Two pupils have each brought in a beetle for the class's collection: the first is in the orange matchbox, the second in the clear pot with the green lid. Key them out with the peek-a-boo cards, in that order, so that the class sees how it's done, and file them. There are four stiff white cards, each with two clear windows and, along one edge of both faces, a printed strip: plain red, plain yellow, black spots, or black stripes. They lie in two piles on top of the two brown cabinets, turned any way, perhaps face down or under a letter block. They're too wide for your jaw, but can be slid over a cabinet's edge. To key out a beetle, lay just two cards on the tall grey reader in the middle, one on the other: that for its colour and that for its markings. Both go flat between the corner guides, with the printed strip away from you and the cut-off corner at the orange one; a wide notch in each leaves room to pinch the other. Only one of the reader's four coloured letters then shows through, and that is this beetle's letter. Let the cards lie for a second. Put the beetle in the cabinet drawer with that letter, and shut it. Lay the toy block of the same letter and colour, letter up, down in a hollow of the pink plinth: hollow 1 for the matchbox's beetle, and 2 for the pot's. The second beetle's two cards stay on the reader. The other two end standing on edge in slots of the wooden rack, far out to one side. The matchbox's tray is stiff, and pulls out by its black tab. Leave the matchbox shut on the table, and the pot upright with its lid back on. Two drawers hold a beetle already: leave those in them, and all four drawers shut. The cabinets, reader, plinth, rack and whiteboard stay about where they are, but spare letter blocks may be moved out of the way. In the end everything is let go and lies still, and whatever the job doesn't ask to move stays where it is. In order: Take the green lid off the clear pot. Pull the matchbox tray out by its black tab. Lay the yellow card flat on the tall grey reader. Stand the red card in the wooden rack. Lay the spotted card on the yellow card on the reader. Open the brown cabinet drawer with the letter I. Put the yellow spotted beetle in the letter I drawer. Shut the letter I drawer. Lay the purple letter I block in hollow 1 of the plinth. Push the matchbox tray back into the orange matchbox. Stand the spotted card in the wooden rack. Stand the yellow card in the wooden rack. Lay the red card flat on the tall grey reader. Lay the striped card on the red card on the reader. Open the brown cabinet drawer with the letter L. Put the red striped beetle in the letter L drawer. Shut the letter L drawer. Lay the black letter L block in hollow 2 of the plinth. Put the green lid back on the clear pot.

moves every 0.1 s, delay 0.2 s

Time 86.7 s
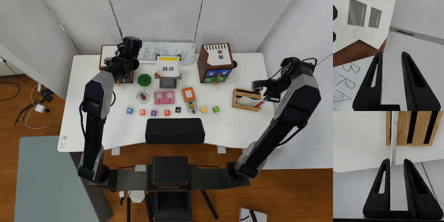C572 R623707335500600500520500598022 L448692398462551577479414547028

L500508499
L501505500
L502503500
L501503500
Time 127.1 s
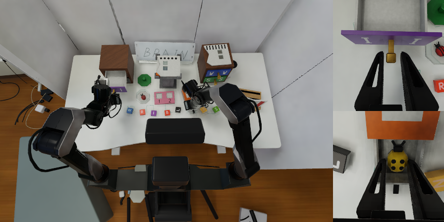C572 R538741337496598518598500522030 L435708345499570572600500501025

R501502500
R501502500
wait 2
R500501500499500500480
R500501500499500500480
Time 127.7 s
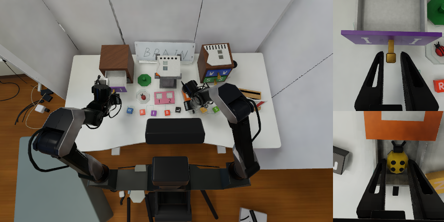C572 R538742336496598518597500522030 L435708345499570572600500501025

R500500500500500500488
R500500500500500500488
R500500500500500500488
hold
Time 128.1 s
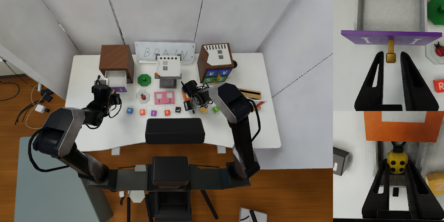C572 R538743337496598518597500522023 L435708345499570572600500501025

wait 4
R500499500
R500495500
R498491500
R498490500
R498489502
R499484502
R499480502
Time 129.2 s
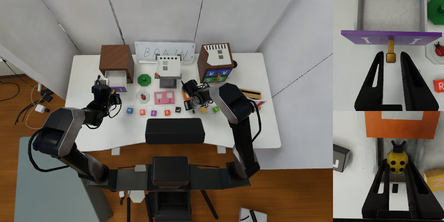C572 R539740336496598517597500522023 L435708345499570572600500501025

R498476502
R498476502
R499484502
R498492502
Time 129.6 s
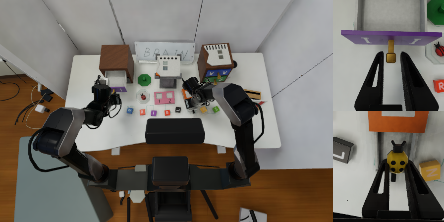C572 R539734336497599516597500522023 L435708345499570572600500501025

R499497500
hold
hold
R492498490502502499490
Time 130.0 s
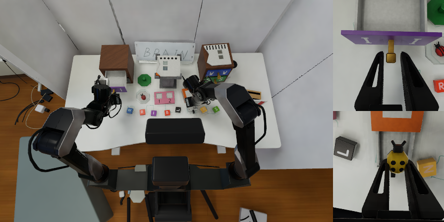C572 R539731337496598518598500522023 L435708345499570572600500501025

R484496481502503499490
R477498473501503499490
R476499474502504499490
R475501473501503500490
R474506475500503501490
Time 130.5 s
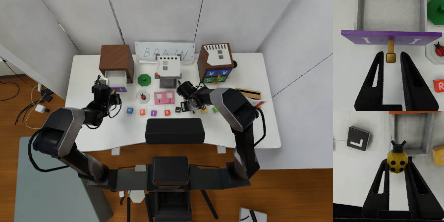C572 R533731329499598519599498516023 L435708345499570572600500501025

R475510478499504501490
R478512480499503501490
R485509487
R492512494500501500490
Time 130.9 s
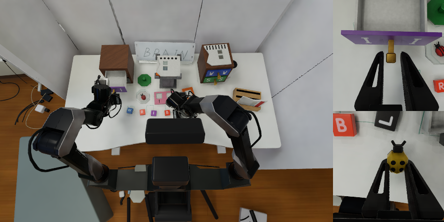C572 R522732320498598519600500509023 L435708345499570572600500501025

R497515497
R499517496
R500515495
R500511498
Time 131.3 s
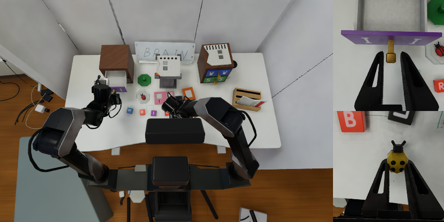C572 R519737317497598519600501508023 L435708345499570572600500501025

R501509499
R501509500
R502510500
R502510501
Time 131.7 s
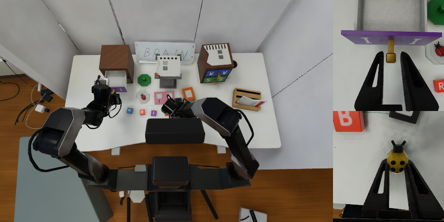C572 R519741317498598519600501508023 L435708345499570572600500501025

R502507500
R502504500
hold
hold
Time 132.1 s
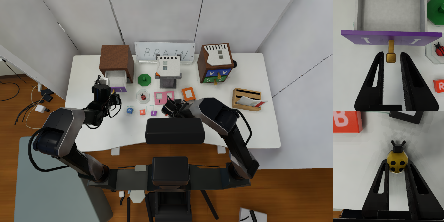C572 R519743316498598519600501508023 L435708345499570572600500501025

hold
R501501500499500499520 L500500500500501499521
R500500500499500499520 L500500500500501499521
R499500500500500500513 L499500500500500500511
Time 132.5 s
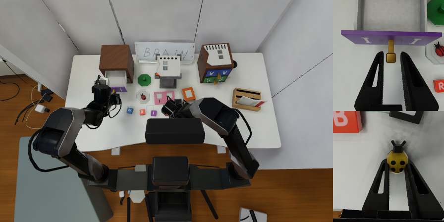C572 R519743316498598519600501508026 L435708345499570572600500501030

hold
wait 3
R499490500 L508495495501503502500
R498480500 L516490491502507504500
R506474501 L529492489500509504500
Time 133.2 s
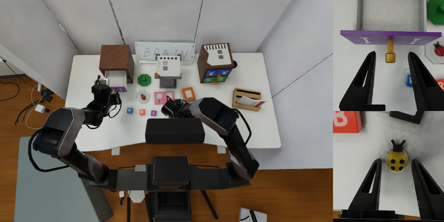C572 R519743316499598518600500508042 L435708345499570572600500501045

R514473502 L535497489498508503500
R519475500 L538499492497507501500
R526478498 L537507493494504501500
R530479495 L537514494491503501500
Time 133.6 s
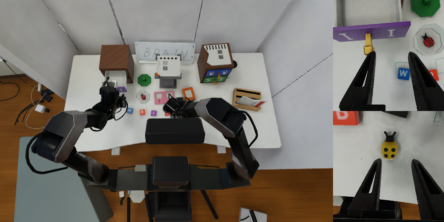C572 R522735316499598519600500509042 L445706341503570571599505491045

R531481494501501502500 L537518494490503502500
R531482492 L534520493489501503500
R532483490 L534523491489499503500
R531484489 L533523491490499504500
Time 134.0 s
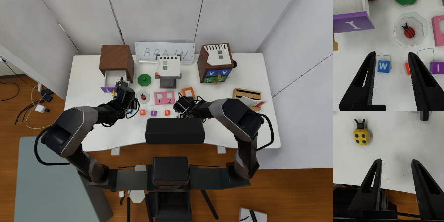C572 R535728313499598518600499508042 L459711338503579561599505489045

R531485487 L534523490490500504500
R531487485 L535522490491499504500
R530488484 L534522490491499504500
R526490486 L535521489492500503500
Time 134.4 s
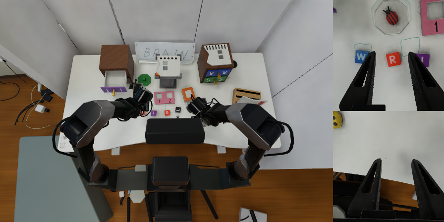C572 R546724309499598518600499508042 L470717335498586552599507491045

R522493486 L535519489492500502500
R520494487 L535518488493500502500
R512496492 L536517488493499501500
R504497498 L537517487493499500500
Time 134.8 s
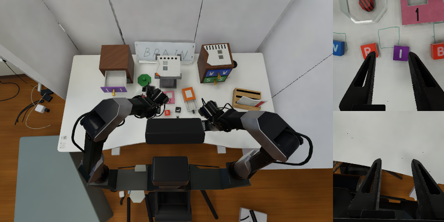C572 R556722303499598518600500508042 L482724331495590542599509493045

L536516488494499500500
L535516487493499500500
L536516485493499499500
L535515485494499498500
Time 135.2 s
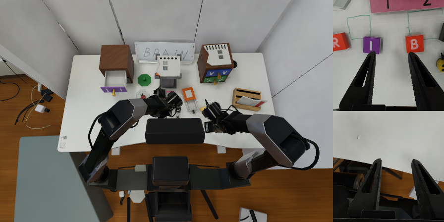C572 R558721302498598519600500508042 L497729327494594533600508496045

L532513484493499498500
L528511486494498498500
L523510489495498498500
L519509489496499498500
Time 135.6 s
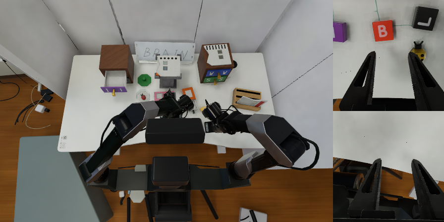C572 R558721302498598519600500508042 L508732322497597526600504498045

L515507491497499499500
L511505493
L508506495498500499500
L506507496
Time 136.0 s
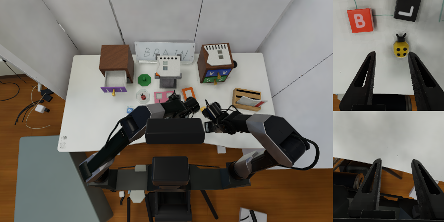C572 R558721302498598519600500508042 L515734319499598521600501500045

L505507496
L506507496499500499500
L507507495
L507507496499499499500
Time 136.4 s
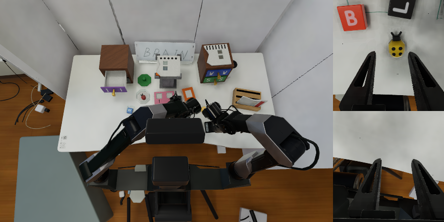C572 R558721302498598519600500508042 L516736318499598520600501500045

L505505497
L503503498
L502501498
L502500499
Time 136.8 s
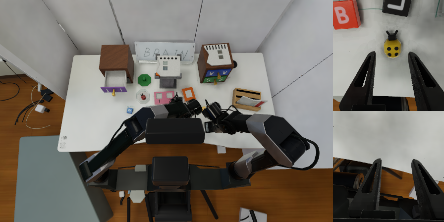C572 R558721302498598519600501508042 L518738317500598519600500501045

L501500498
L501500498
L501500498
hold
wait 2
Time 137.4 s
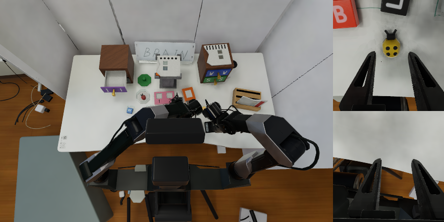C572 R558721302498598519600501508042 L518738317500598519600500501045

hold
L499501500500496500500
L499503500500492501500
L499507500500495501500
L500510500
L498510500
L498507501
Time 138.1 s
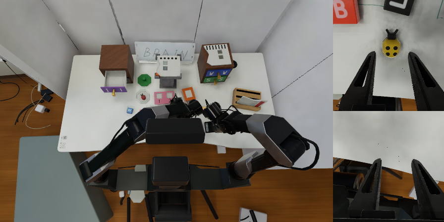C572 R558721302498598519600501508042 L518739317499598518600500508045

L498507501
L499507501
L499509501
L498508501
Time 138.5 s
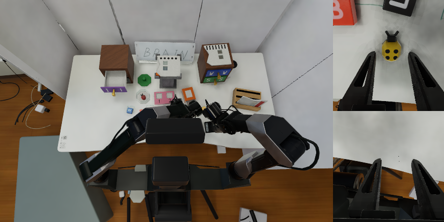C572 R558721302498598519600501508042 L518742316499598518600500508045

L498505501
L498502501
hold
hold
